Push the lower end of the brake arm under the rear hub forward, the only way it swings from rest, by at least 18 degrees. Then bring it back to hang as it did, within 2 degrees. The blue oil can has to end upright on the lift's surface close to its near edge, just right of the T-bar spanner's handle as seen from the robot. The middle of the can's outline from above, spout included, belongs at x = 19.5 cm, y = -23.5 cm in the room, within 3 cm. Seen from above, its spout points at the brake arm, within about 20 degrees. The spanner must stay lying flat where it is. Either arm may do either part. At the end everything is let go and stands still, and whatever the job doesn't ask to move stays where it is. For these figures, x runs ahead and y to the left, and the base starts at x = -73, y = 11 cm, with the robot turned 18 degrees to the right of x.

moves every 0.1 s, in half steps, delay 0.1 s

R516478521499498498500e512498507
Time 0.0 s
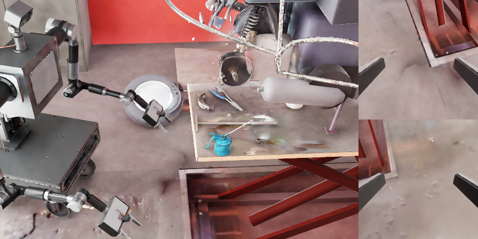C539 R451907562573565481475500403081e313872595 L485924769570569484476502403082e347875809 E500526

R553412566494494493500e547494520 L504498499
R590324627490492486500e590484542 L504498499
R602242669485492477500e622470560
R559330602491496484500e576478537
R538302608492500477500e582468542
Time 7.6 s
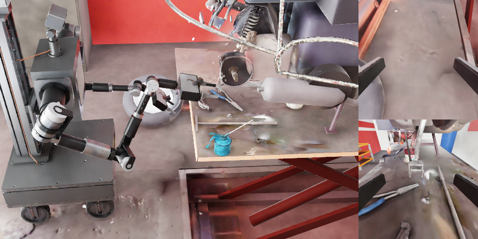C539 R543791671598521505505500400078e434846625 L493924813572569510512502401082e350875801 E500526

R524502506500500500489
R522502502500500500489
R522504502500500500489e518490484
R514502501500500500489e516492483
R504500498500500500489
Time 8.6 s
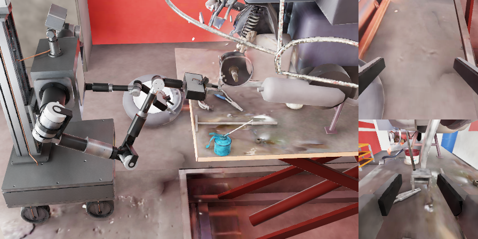C539 R548792673598521506506500400037e437843624 L493924813572569510512502401082e350875801 E500526

R500500500500500500489
R500500500500500500489
R500500500500500500489
R500500500500500500489
R500500500500500500490
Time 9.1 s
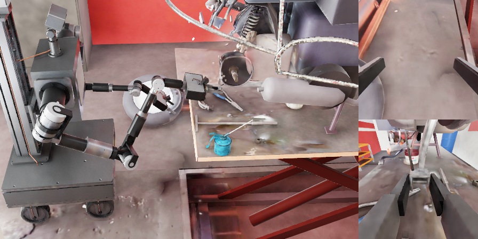C539 R548792672598521505506500400020e437843624 L493924813572569510512502401082e350875801 E500526

R500500500500500500495
R500500500500500500495
R508500501501500492495
R516498502502500484505
R516502500502500484500
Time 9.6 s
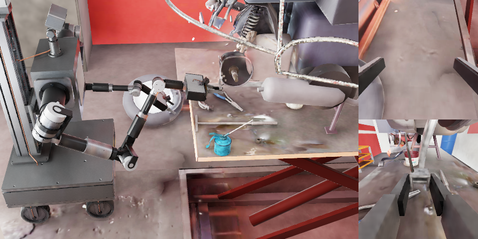C539 R550791672598516505505500400020e436844623 L493924813572569510512502401082e350875801 E500526

R512504499501500486500
R510502501501500488500
R510500501499500488500
R510500499499500490500
R510502499501500492500
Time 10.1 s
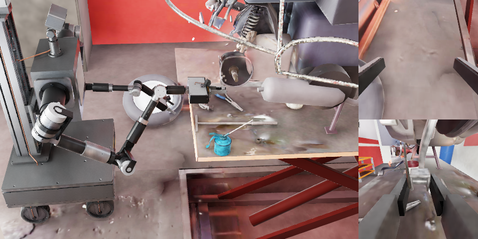C539 R553791673600503506506500400020e434848619 L493924813572569510512502401082e350875801 E500526

R508500501501500492500
R508500501501500492500
R506500501501500494500
R506500501501500494500
R508498501501500492500
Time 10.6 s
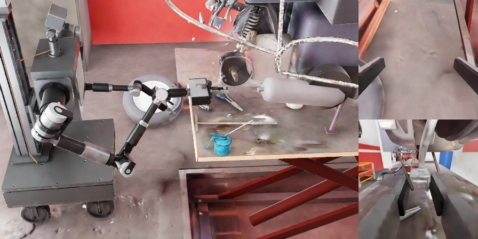C539 R555790673600495506506500400020e433850617 L493924813572569510512502401082e350875801 E500526

R508500501501500490500
R508500499501500490500
R506500499501500492500
R506498501501500492500
R508498501501500492500
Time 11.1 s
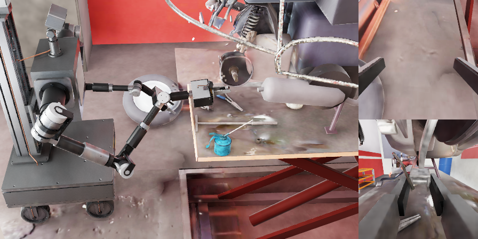C539 R558790673599486506506500400020e432851616 L493924813572569510512502401082e350875801 E500526

R506500501
hold
hold
hold
hold
R488504499499500512500
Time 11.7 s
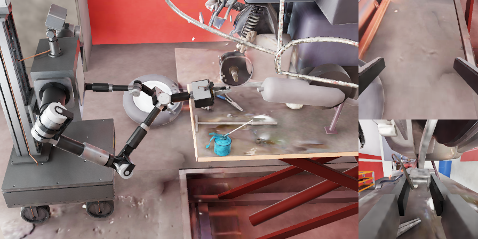C539 R558789673599484506506500400020e432851616 L493924813572569510512502401082e350875801 E500526

R476508498500500526500
R480500498500500520500
R480498500498500520500
R476502500498500526500
R484498500498500518500
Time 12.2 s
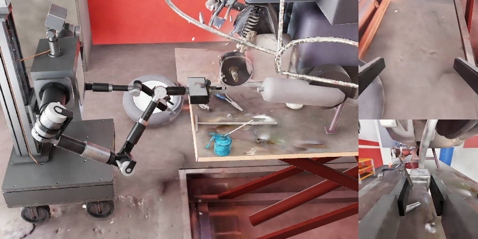C539 R553791673600504506506500400020e434848619 L493924813572569510512502401082e350875801 E500526

R484498500498500516500
R478500500498500522500
R486496501498500516500
R494496501499500508500
R496498500500500502517
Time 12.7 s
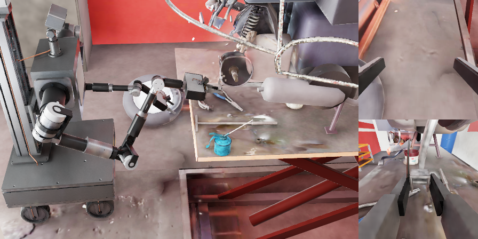C539 R548791672598522505505500400020e437843624 L493924813572569510512502401082e350875801 E500526

R498498500500500500517
hold
hold
hold
hold
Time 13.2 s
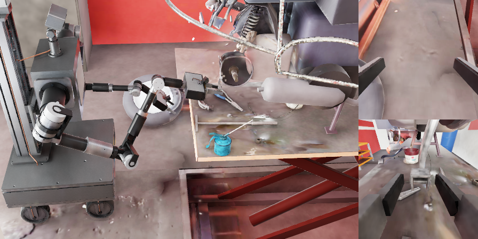C539 R548791672597522505505500400037e438843624 L493924813572569510512502401082e350875801 E500526

R490498499500500500529
R482496498500500500529
R482496500500500500505e503502490
R482496500e505500490
R484496498
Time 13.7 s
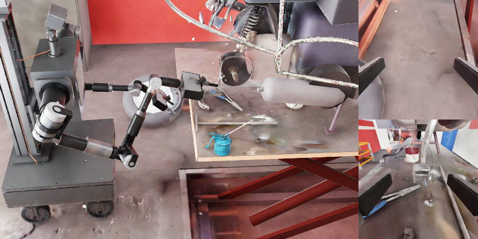C539 R544791673597522505505500400066e437843624 L493924813572569510512502401082e350875801 E500526

R484488498500500500516
R482482498500500500516
R482480498
R482478500
R482478500
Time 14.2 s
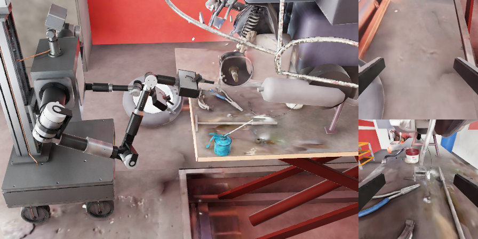C539 R539787672597523505506500400082e438842625 L493924813572569510512502401082e350875801 E500526

R490488499
hold
hold
hold
R506504480500502504500e505498494
R513512427499512512500e514492483
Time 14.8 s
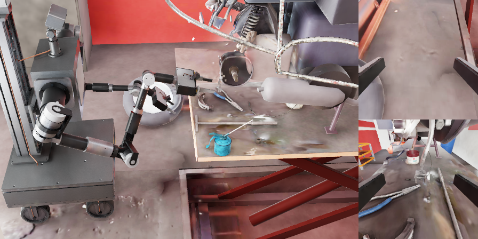C539 R538786671597524505505500400082e440841624 L493924813572569510512502401082e350875801 E500526

R519518367498524522500e525484470
R513524324499530528500e534476461
R498524309503532532500e534472455
R482524315507530535500e535468453
R469520340509526531500e532470457
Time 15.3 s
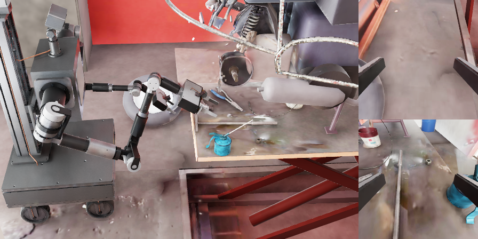C539 R539793627584551481479498402082e446836616 L493924813572569510512502401082e350875801 E500526

R467516380510520525500e524476464
R478508432507510515500e514484477
R492500475e505494490
R499498494
R500500500
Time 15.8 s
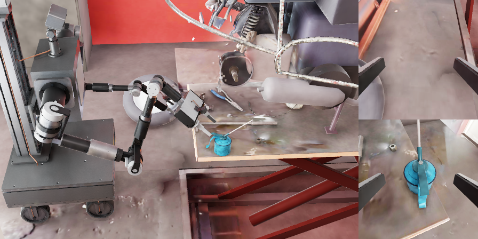C539 R534796609575562476470500405082e450832610 L493924813572569510512502401082e350875801 E500526

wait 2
R504510498500502500500
R508522497
R508528497502504500500
R508530497
R508528499500502500500
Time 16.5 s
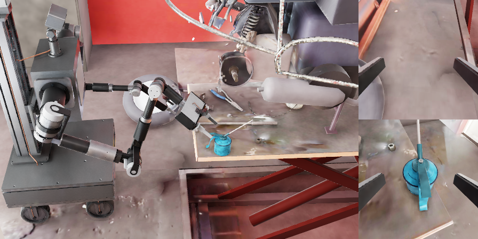C539 R535799609575561475468501405082e448834610 L493924813572569510512502401082e350875801 E500526

R506528497500504500500e483520514
R511524495e484516517
R516522498
R518520496
R517520494
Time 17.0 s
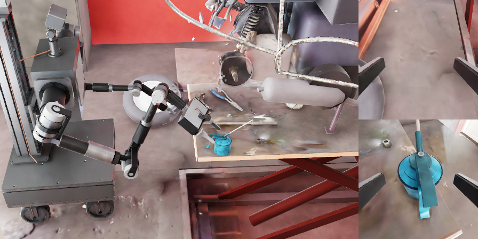C539 R539805608575561474466500406082e445838611 L493924813572569510512502401082e350875801 E500526

R517520492
R517520494
R515518495
R513514495
R508510497
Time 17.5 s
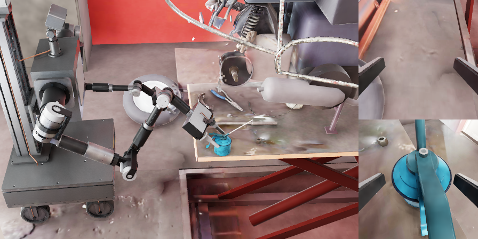C539 R543810606575561474466500406082e444840610 L493924813572569510512502401082e350875801 E500526

R506510497e493504509
R508510497e495504512
R510510497
R508508497
R504506498
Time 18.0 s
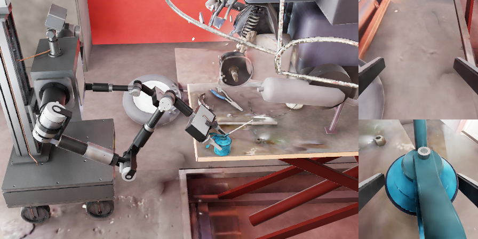C539 R546812605575561474466501406082e443840611 L493924813572569510512502401082e350875801 E500526

R502502500500500500494
R500500500500500500494
R500500500500500500487
R500500500500500500487
R500500500500500500487
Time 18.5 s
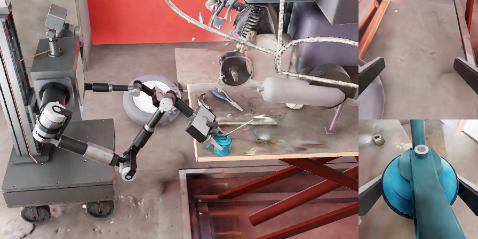C539 R546812605575561473466500406069e443840611 L493924813572569510512502401082e350875801 E500526

R500500500500500500494
R500502500500500500494
R500488500500500500494
R500476500500500500504
R500472500
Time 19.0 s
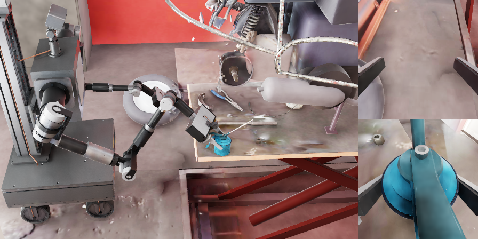C539 R546812605574562474466500406069e444839611 L493924813572569510512502401082e350875801 E500526

R500474500
R502486500
R502496500e499498510
Re497500510
hold
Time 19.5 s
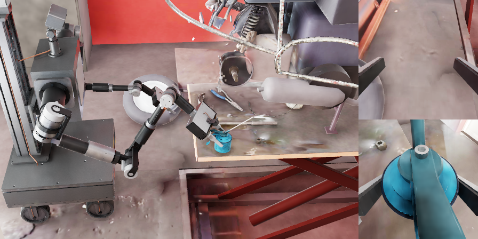C539 R546808605574562474466500406069e445837612 L493924813572569510512502401082e350875801 E500526

hold
hold
R495500510500484500500
R492500517500470500500
R490500517500468500500
R490502517500466500500
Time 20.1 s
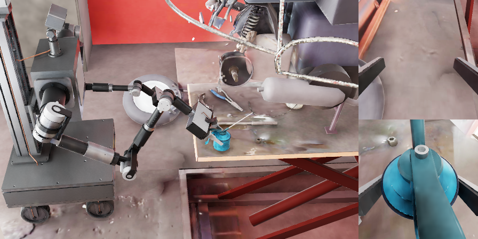C539 R545808608577562485481500402069e444839610 L493924813572569510512502401082e350875801 E500526

R490502517500468500500
R491500515500468500500
R492500517500468500500
R491500515500468500500
R490500517500466500500
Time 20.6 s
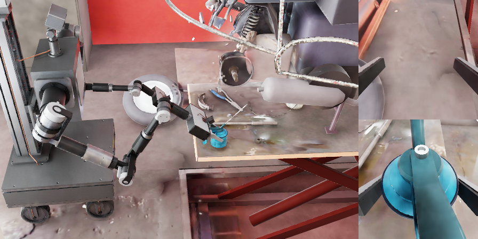C539 R542808614578562511514500401069e444840605 L493924813572569510512502401082e350875801 E500526

R490500517500468500500
R490502517500468500500
R492502517500468500500
R492500515500468500500
R490498517500466500500
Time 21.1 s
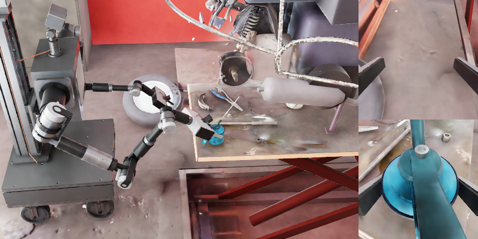C539 R539809620570562536546500411069e445839601 L493924813572569510512502401082e350875801 E500526

R490500517500466500500
R490500517500468500500
R490498517500468500500
R492498517502468500500
R492502515502468500500
